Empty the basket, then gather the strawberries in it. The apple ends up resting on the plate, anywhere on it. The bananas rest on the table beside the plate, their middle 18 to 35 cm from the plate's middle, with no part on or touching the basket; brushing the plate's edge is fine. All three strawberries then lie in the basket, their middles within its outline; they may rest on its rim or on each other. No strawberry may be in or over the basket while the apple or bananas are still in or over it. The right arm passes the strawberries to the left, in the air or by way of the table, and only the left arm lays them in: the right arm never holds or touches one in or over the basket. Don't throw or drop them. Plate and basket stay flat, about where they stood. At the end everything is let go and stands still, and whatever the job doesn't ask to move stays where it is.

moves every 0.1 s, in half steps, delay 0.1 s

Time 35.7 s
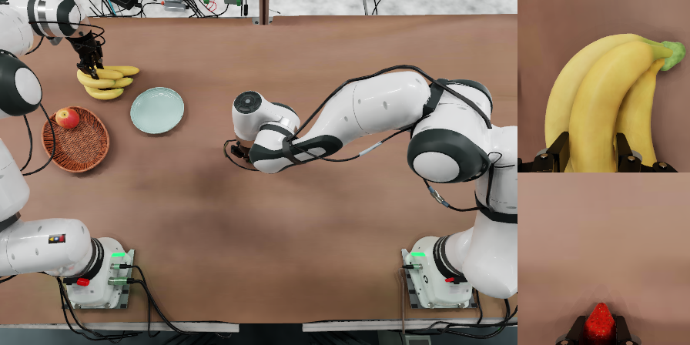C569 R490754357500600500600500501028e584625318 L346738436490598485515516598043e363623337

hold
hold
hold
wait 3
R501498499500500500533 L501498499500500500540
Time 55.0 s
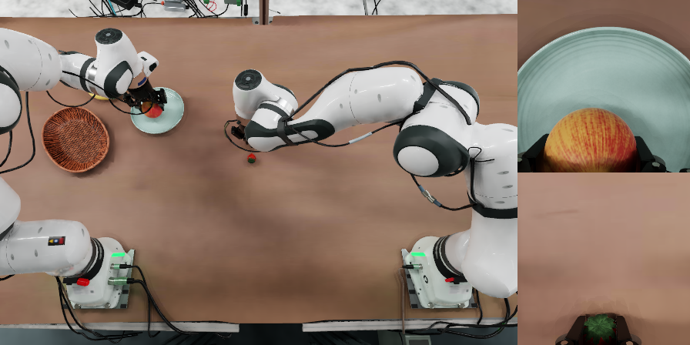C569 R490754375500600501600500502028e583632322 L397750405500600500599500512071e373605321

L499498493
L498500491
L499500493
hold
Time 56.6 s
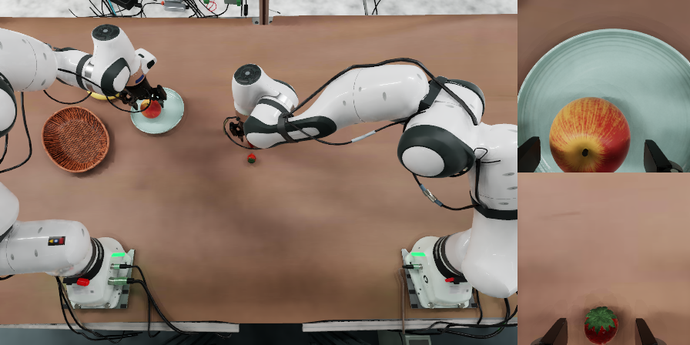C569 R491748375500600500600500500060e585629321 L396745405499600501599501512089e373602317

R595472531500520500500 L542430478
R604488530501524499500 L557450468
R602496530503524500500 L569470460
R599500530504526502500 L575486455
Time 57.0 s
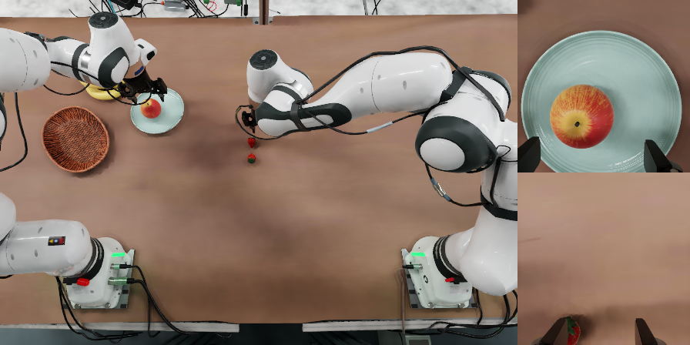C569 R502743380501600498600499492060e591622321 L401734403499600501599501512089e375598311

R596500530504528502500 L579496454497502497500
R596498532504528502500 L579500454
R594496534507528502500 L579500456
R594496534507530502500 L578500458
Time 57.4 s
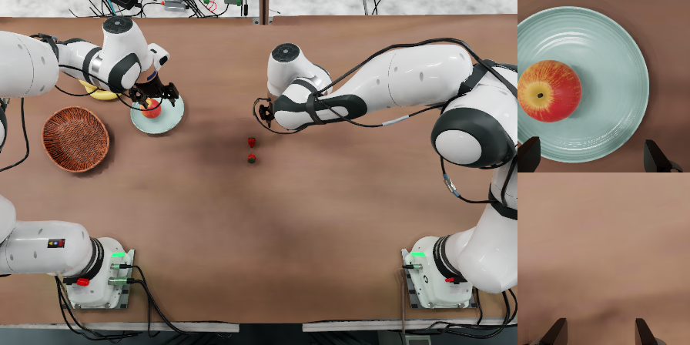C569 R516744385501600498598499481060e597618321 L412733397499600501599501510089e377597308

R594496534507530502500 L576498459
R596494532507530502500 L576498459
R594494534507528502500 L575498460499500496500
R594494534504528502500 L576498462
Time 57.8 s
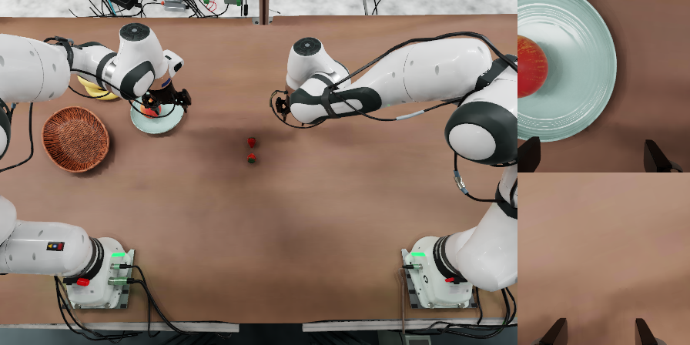C569 R530744390501600498595498469060e602614321 L423733391499600500599501510089e380597306

R594494534504528502500 L576498462
R593494535505528503500 L576498462500502497500
R591494536507528502500 L577498461
R592496534507528502500 L577498461
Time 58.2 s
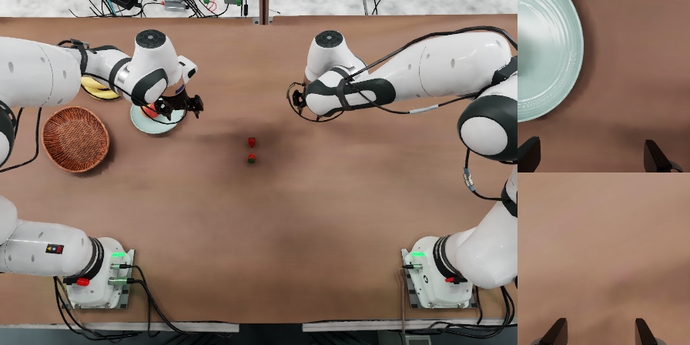C569 R544744395501600497591498458060e607611321 L433733386499600500600501509089e383596305

R592494534506530500500 L577498463
R592494534506530500500 L576500465
R590494535507530502500 L574500466
R591494536507528502500 L574500469499502499500
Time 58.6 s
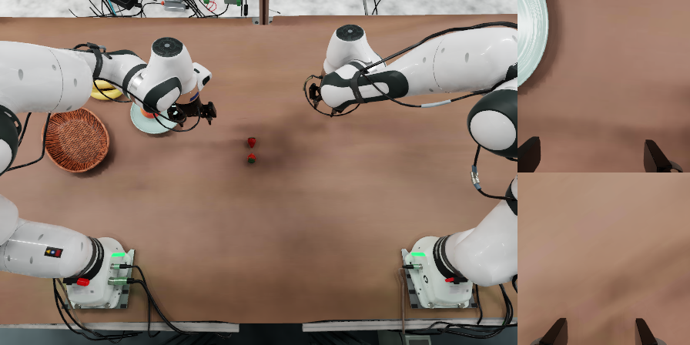C569 R557744400501600497585498447060e611609321 L444733379500600500600500509089e385596304

R591494536507528502500 L577502472
R591494536506528500500 L578502473499504499500
R591494536506528500500 L582502475
R589494536506528500500 L585504475
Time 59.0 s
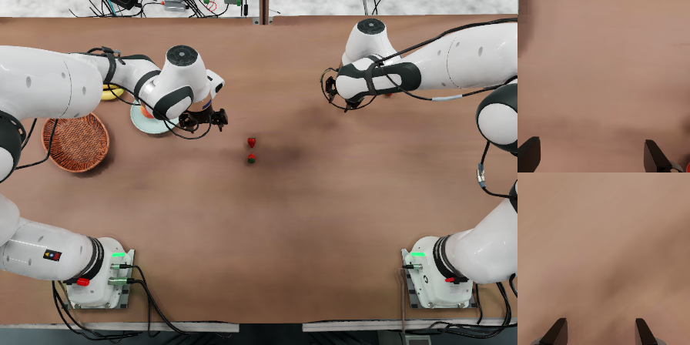C569 R571744406500600497578498437060e615608321 L454732373500600500600500508089e388596303

R589494536507528499500 L586508477
R590494538507528499500 L588510475
R591494536507530499500 L589512477497502500500
R591494536507530502500 L589512477
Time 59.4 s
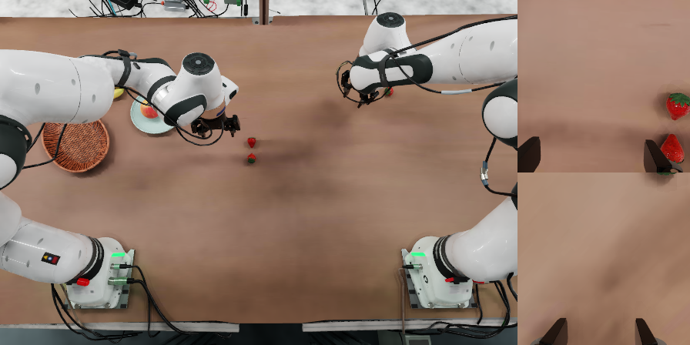C569 R584744411501600497570498428060e618608322 L464732368500600501600500507089e391597303

R590494538507530502500 L591512476
R591494539507528499500 L591516476496504498500
R591496539507528499500 L591518476
R588496542507528499500 L588528475
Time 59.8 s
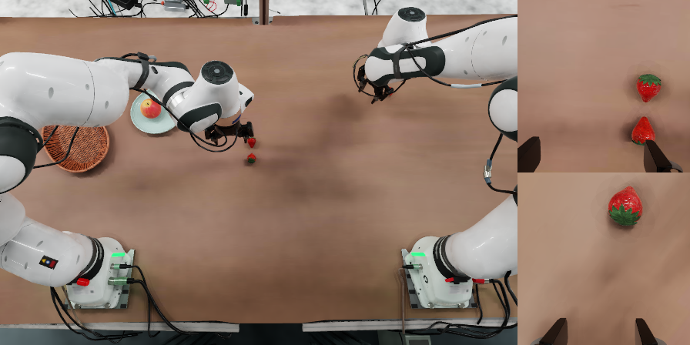C569 R598744415500600498560498420060e622608323 L475732362500600502600500506089e394599304

R584496543507526499500 L583534479
R561496539507522499500 L566532487
R552498537504520499500 L554536495
R543500534504518499500 L544538501
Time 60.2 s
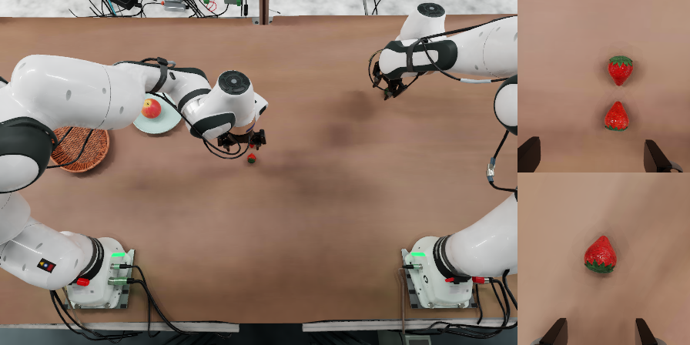C569 R610743419500600498552499414060e625608324 L484734358500600501600499505089e398601307

R541504534504516499500 L538538504
R541506531503514497500 L535538503
R534508529503512497500 L534532505
R528508526503510497500 L531530507
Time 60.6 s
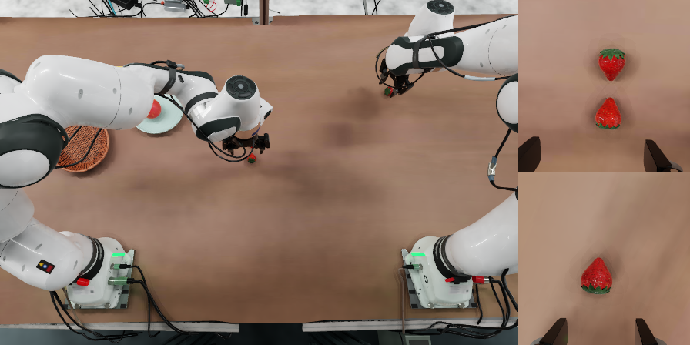C569 R614742421500600499547500412060e626608324 L486738356500600501600500505089e400603309

R524508524501510499500 L528528510
R524508524501510499500 L526528511
R525506526501508499500 L525530513499502499500
R527506524501508499500 L525530513
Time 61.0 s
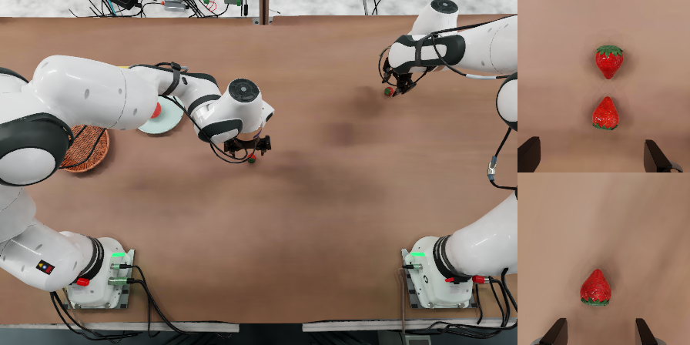C569 R617743423499600499545500411060e627609325 L487740356499600500600501505089e402605310

R523506523501506499500 L526528511
R519506518 L526524511
R515506516 L525520513
R510506515 L523516511
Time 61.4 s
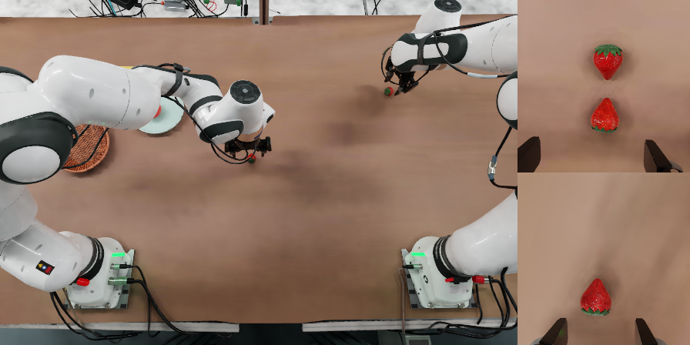C569 R620743424499600500543500410060e628609326 L487742356499600500600501504089e403606311

R509506516 L523514511
R509506516 L519514510
R509506516 L514512506
R509506513 L508508503
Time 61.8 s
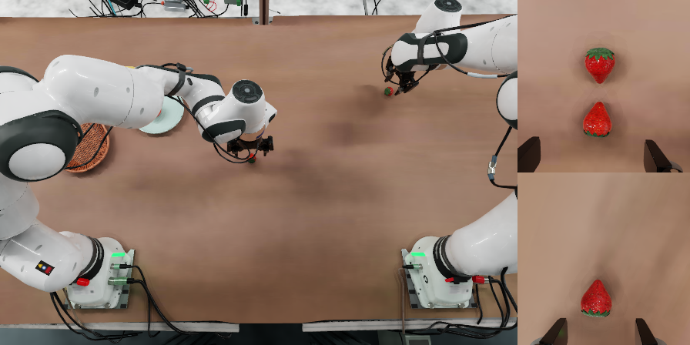C569 R620743424499600500543500410060e628609326 L489743357500600500600500504089e404607313

R505504509 L504502502
R502502506
L497494500
L496494498
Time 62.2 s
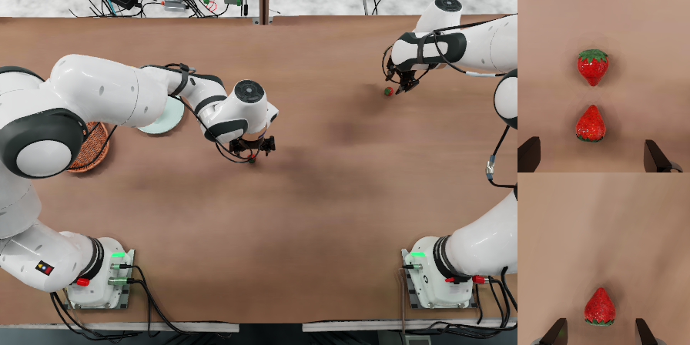C569 R621744426500600500543500410060e628610327 L491744357500600499600500504089e404609314

L495496497
R497498497 L495496497
L493496498
L493496498
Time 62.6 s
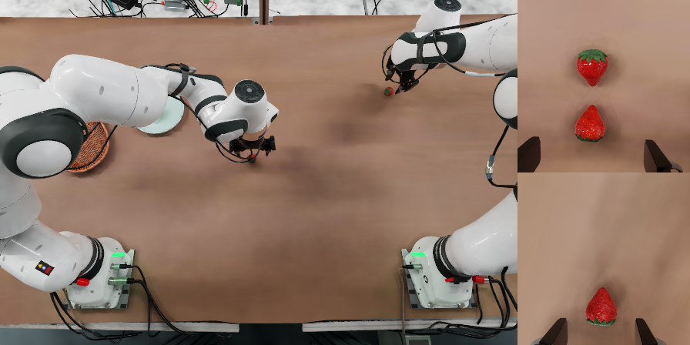C569 R621744426500600500543500409060e628610327 L491744357500600499600500504089e405609314

L493496498
L493496498
L493496498
L493496498
L493498498
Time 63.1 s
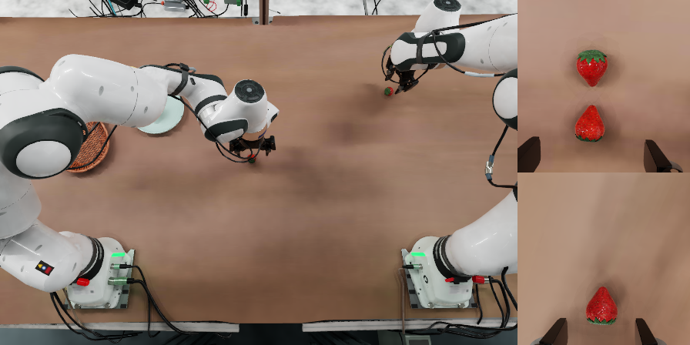C569 R621744426500600500542500409060e628610327 L491744357500600500600500504089e404609314

L495498497
L495500497
hold
hold
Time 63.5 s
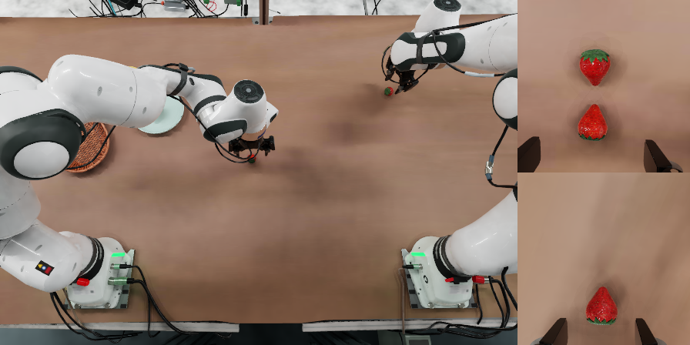C569 R621744426500600500542500409060e628610327 L490744357500600500600500504089e404608313

hold
hold
hold
R501516499 L501518501500502500471
R501530499 L500530503500504500471
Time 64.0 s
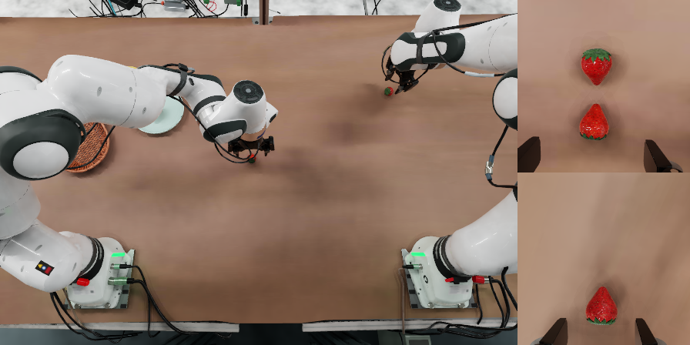C569 R621744426500600500542500409060e628611327 L490744357500600500600500504088e404608313

R501540501 L500542503500504500472
R501544507 L504546504500506497489
R499538514 L510540502
R499536517 L514538501
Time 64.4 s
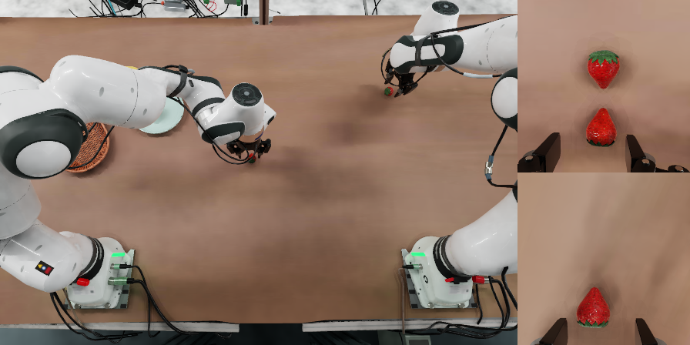C569 R621747424500600498542498409060e628611328 L488747357499600501600501503060e404609314

R499532517 L514536501
R499532520 L515534502
R499532520 L515536502
R499534520 L515536502
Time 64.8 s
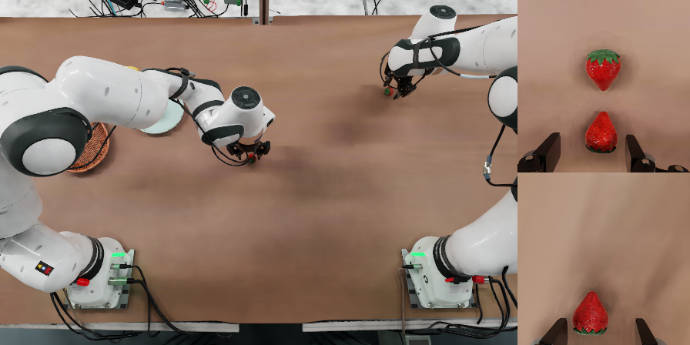C569 R621750424500600498542498409060e627613329 L488750357499600500600501502060e405610315

R498532518 L515536502
R496526520 L517530501
R496522520 L518524502
R497516521 L518520502
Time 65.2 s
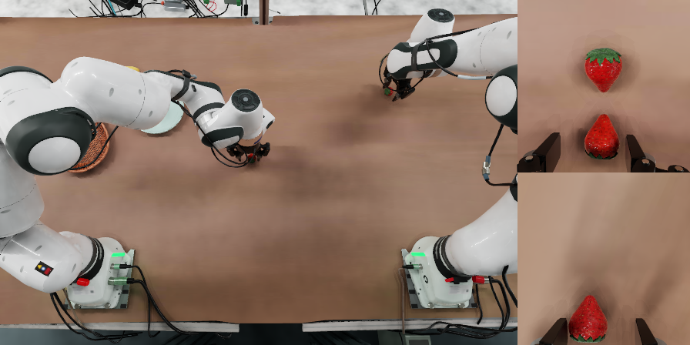C569 R621752423500600498542498409060e627614330 L487752357499600500600501501060e406611316

R497514521 L517516504
R497514521 L517516504
R497514521 L517516504
R498514518 L515514505
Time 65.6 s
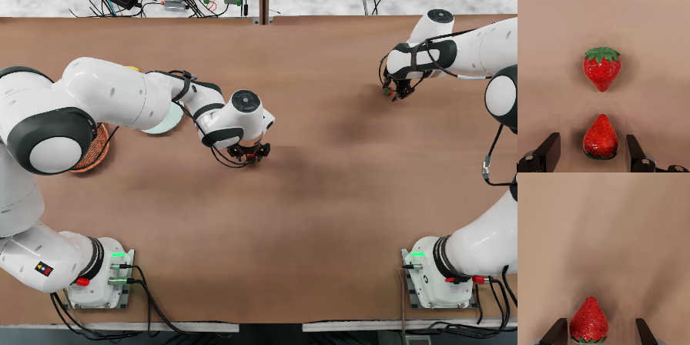C569 R621753424500600499542499409060e627614331 L488753357500600500600500501060e406611316

R496510514 L514512504
R497506508 L511508506
R497502505 L507502505
L503498503
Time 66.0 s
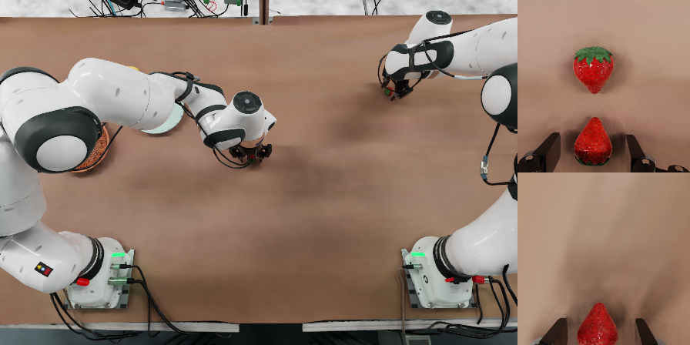C569 R621755426500600500542500409060e627616332 L489755357500600500600500501060e407613318

R499496499 L499496501
R499496496 L497496500
R499498496 L496496498
R499498496 L496496498
R499498496 L496496498
R499498496 L496496498
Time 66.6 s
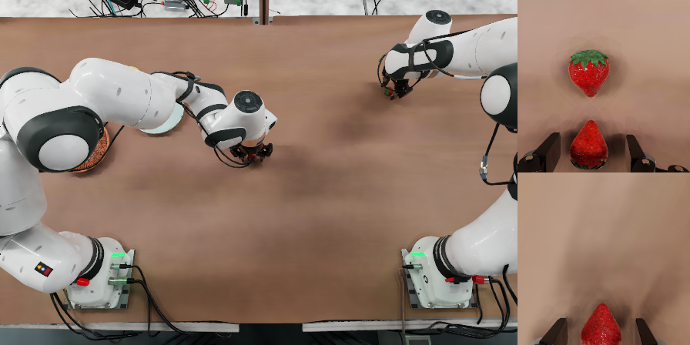C569 R621755427500600500542500409060e627616332 L490755358501600500600499501060e407614318

R499498496 L496496498
R502498496 L496496498
R502498496 L496496498
R502498496 L496496498
R502498496 L496496498
R502498496 L496496498
R502498496 L496496498
R502498496 L496498498
R502496496 L497498497
R499496496
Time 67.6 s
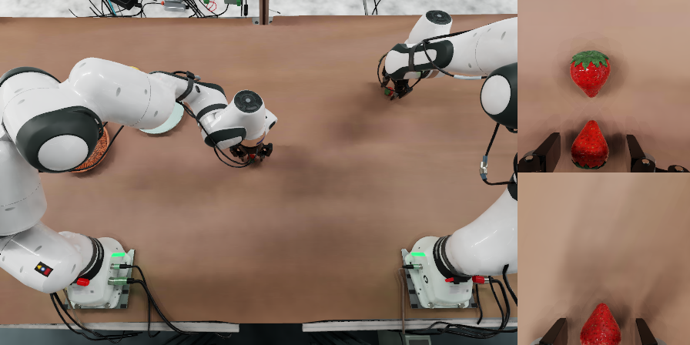C569 R621755427500600500542500409060e627616332 L490755358500600500600500501060e407613318

R499496496
R499496499
hold
hold
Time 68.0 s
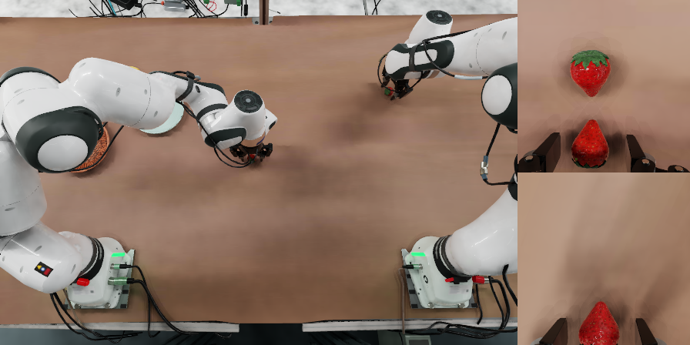C569 R621754426500600500542500409060e627615332 L490754358500600500600500501060e407613318

hold
hold
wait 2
R500502500499500499460 L500500500500500500460
R500502500499500499460 L500500500500500500460
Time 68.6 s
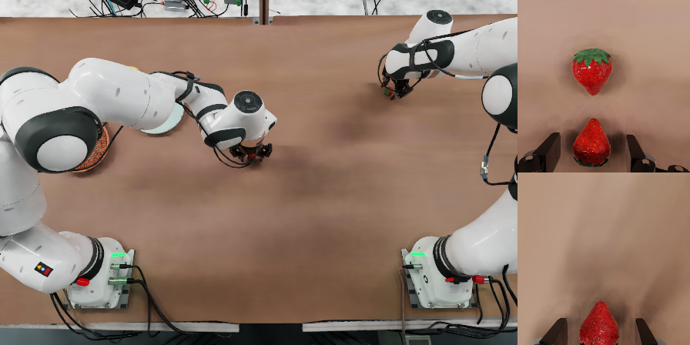C569 R621754426500600500542500409060e627615332 L489754357500600500600500501059e407613318

R500502500499500499460 L500500500500500500460
R500502500500500500460 L501500501500500500460
R500500503500500500470 L501500501500500500471
R500500503501500499471 L501500501500500500472
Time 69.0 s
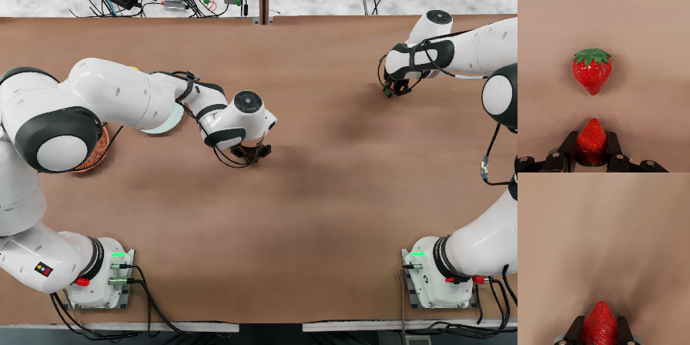C569 R621754426500600500542500409030e627615332 L489754357500600500600500501028e407613317

R500500503501500499470 L501500501500500500472
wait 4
R499474501 L500478500
R496448498 L499456501
R481428490500496500490 L484436501
R466418477499490499490 L472422498497496500490
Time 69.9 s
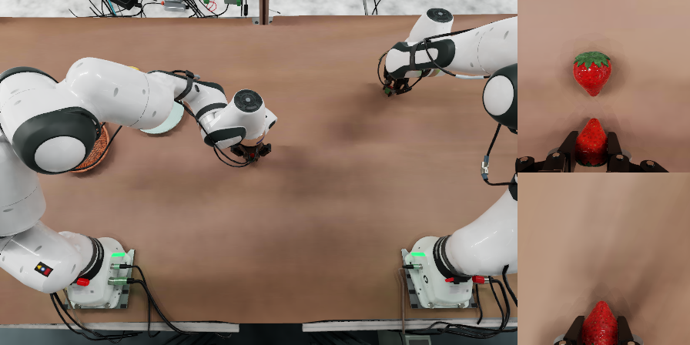C569 R620751427500600501543501410030e627614331 L489752358500600501600500501028e406612316

R446430460499486499490 L448428496496494498490
R432448448497482497490 L428440494494494500490
R427472439497480497490 L411462493494496500490
R427488436497480497490 L406478490494496500490
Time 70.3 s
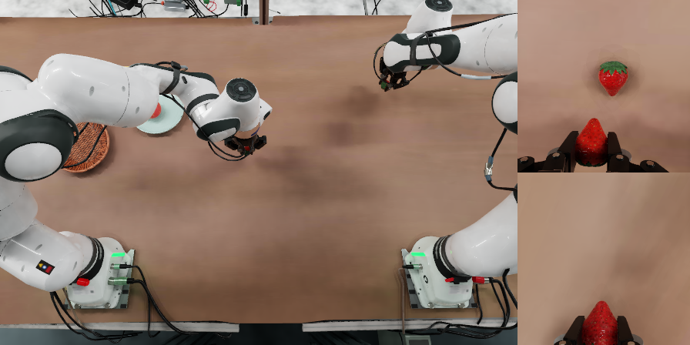C569 R611741424499600501548502412030e625609325 L484742360499600502600501505028e401605311

R430496439499480496490 L406490490495496497490
R431498444499480496490 L411496491496496496490
R429498448502480496490 L414496494496496493490
R428498452502480496490 L415496495498496494490
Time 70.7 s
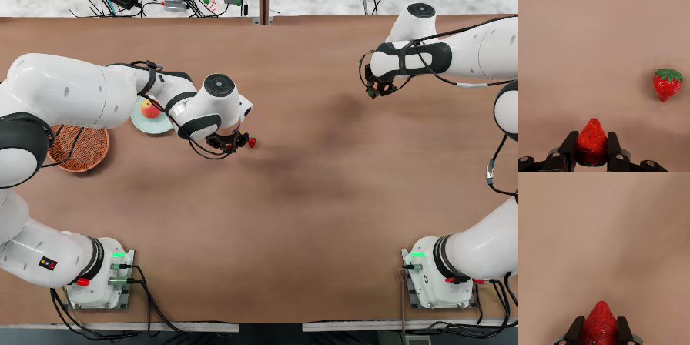C569 R598740415499600499557500418030e622606321 L469740360497600501600502509028e395600307

R428498452504482496490 L417494497498496494490
R428498455504482496490 L418494498498496494490
R428496455504484496490 L418494498499496493490
R426496453503484497490 L416494499500496494490
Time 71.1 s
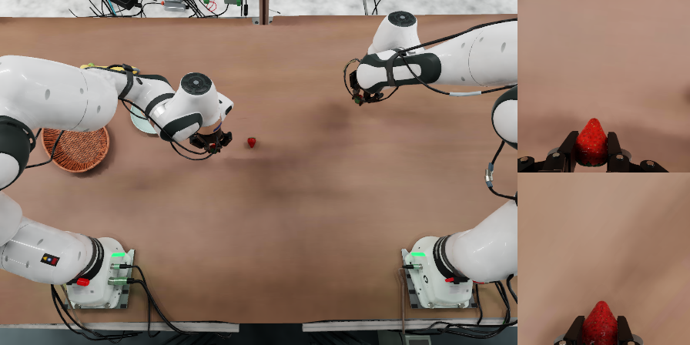C569 R585741408499600499565500424030e619605318 L456741361498600500599502512028e390597302

R428496455503484497490 L416494499500496494490
R428496455504482496490 L416492502500496494490
R429498456504482496490 L416492505500496494490
R426498456506482498490 L415492506502496496490
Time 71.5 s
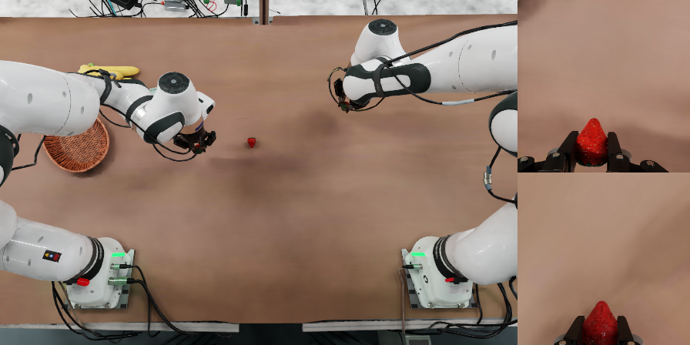C569 R572740400499600498572499431030e615604316 L444741361498600499599502516028e386594298

R425498457504484499490 L415492506502496496490
R426498459504484499490 L416494505503496495490
R426496459504484499490 L417494507503496495490
R427498460506484498490 L416494508503496495490
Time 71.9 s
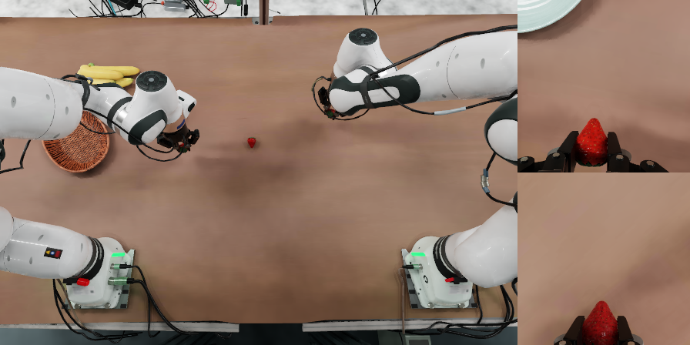C569 R559740393499600498579500438030e612604314 L431741361498600499598502519028e383592294

R426498462506484498490 L416492508502496496490
R421498463506484498490 L416492508502496496490
R420498464504482499490 L416492508503496495490
R417500467504482499490 L416492508503496495490
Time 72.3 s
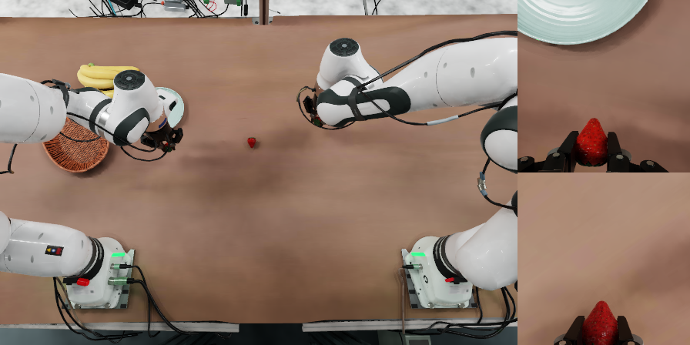C569 R547740385499600499584500446030e609604312 L417741362498600498597502523028e381591290

R417502470503484497490 L416492508503496495490
R415504471503484497490 L416492508503496495490
R415508471502484496490 L417492509504496496490
R415510471502484496490 L416494511504496496490
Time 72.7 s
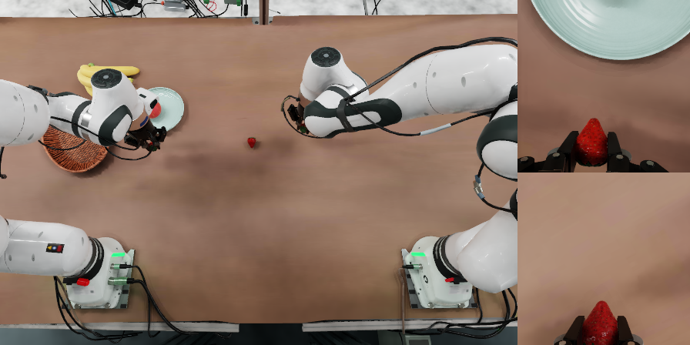C569 R534739378499600500589501455030e605604310 L404741363499600498597502526028e378590287

R415512471500484497490 L416494511504496496490
R412512471500484497490 L416494511503496497490
R412512471502484496490 L416494511503496497490
R412512471500482494490 L416494511503496497490
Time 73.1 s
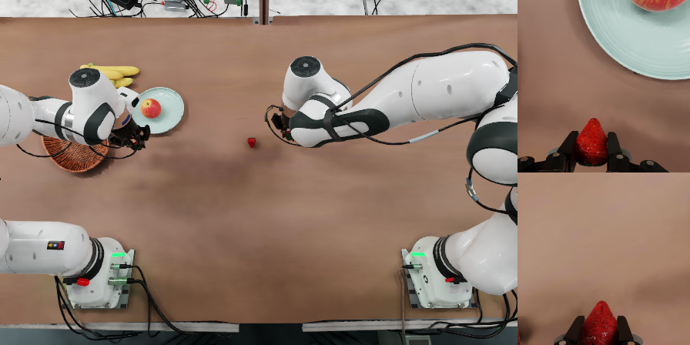C569 R521739371498600500593502463030e601606310 L392741364499600498595502530028e376590286

R411512469500482494490 L414494509504496496490
R410512471502484496490 L412494509
R409512473502484496490 L412494509503498497490
R411512472500484497490 L413492511503496497490
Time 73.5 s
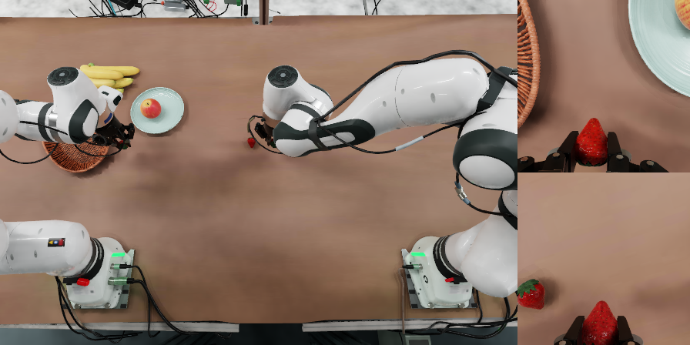C569 R508738364499600500596501473030e596609310 L379741365499600498594501533028e374589285

R411512472500484497490 L413494511
R408514472502484496490 L413494511504498499490
R408514472502484496490 L410494513504498499490
R407514470502482496490 L408494515504498499490
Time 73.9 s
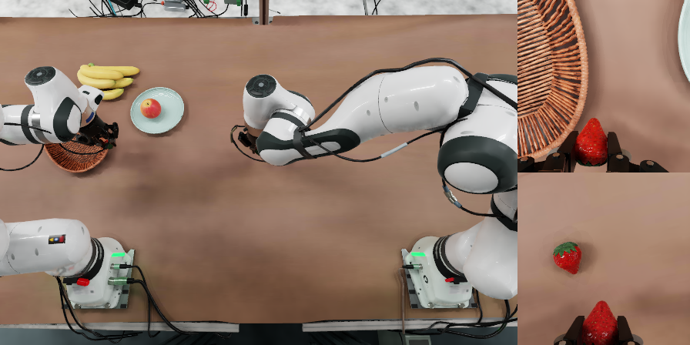C569 R496738357499600500598501482030e590613310 L366741365500600498593501537028e371589285

R407516470502484496490 L408496517503498500490
R407518473502482496490 L408498520503498500490
R408528475500482497490 L409510522503498500490
R415536479501484499490 L415522522
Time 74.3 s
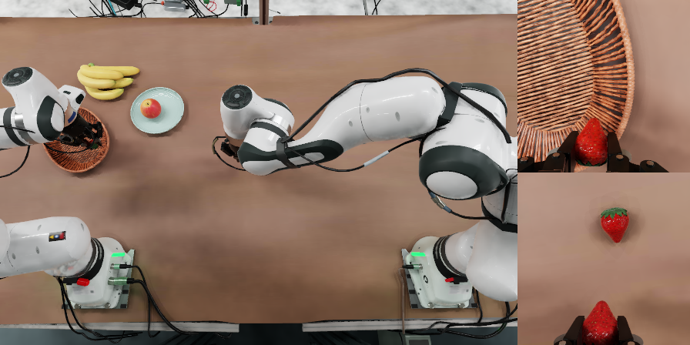C569 R483738350499600500600501491030e583619309 L354740365501600499591500541028e369589285

R435536491501486499490 L432526520500500500490
R453546499500488497490 L449540521
R470550505502490496490 L463546522
R475550508502492496490 L470548524
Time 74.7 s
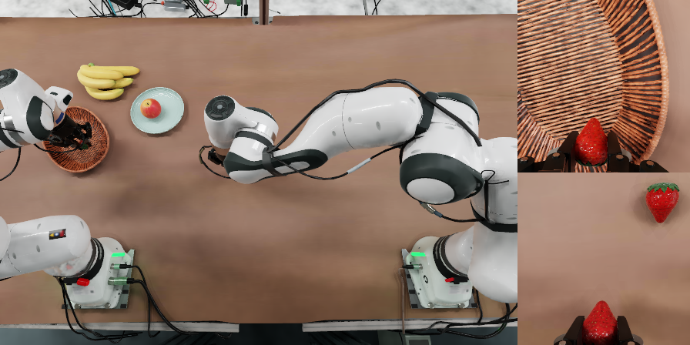C569 R474742345499600500600501497030e578625310 L346742365501600500590499543028e367590288

R480548507503492497490 L472546522
R483538507501494499490 L473538521
R485534510501494499490 L478532520
R488530513 L479528519
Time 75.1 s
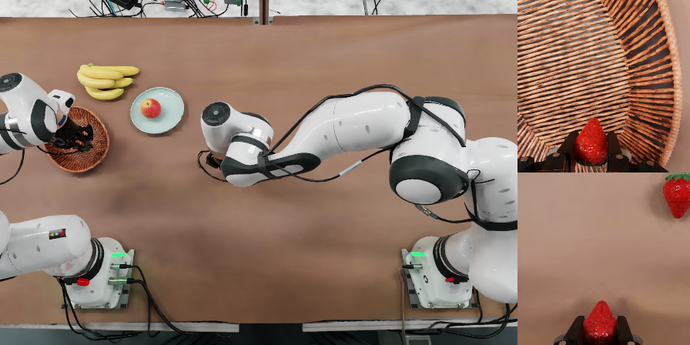C569 R472748345500600499600500499030e575629310 L345747365501600499590500543028e365592294

R491530514 L482528519
R491532514 L483528517
R491534514 L483528517
R491530514 L483526517
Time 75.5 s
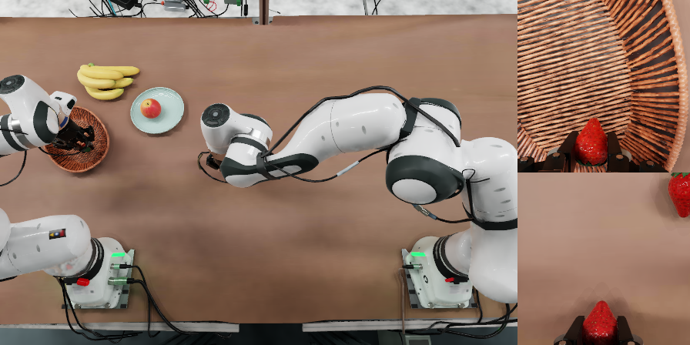C569 R472750344500600498600500500030e574631311 L344749366500600499590500543028e365592296

R489526515 L483522517
R489520515 L483518517
R489516515 L483514517
R489514515 L483512517
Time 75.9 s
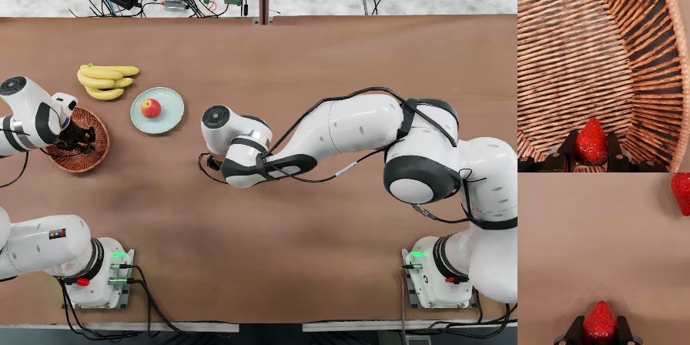C569 R472752344501600498600499500030e574632311 L344750366500600499590500543028e364593298

R489514515 L486512515
R489514512 L492510509
R494512508 L497508505
R496506504
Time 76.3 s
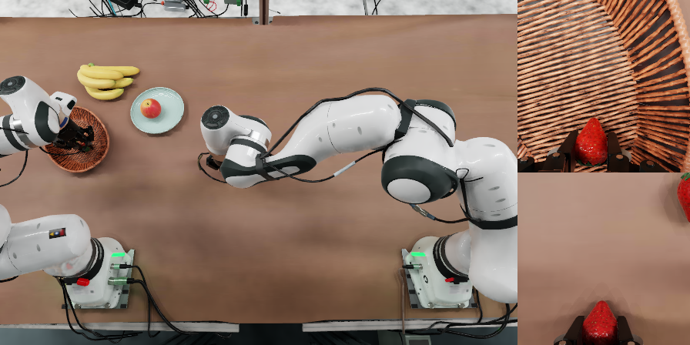C569 R471753346500600500600500501030e573633312 L342752368500600499591500541028e363594300

hold
L504496499
L504494499
L504494499
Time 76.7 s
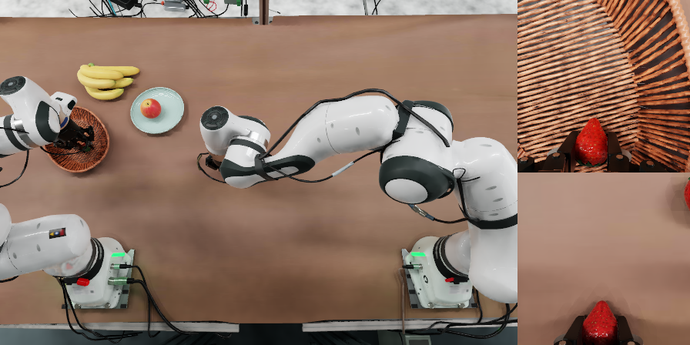C569 R470754346500600500600500501030e573634312 L342753368501600499591500541028e363594301

L504494499
L504494499
L504494499
L504494499
L504494499
L503494497
L503496497
L503496497
L503498495
L503500495
L502500493
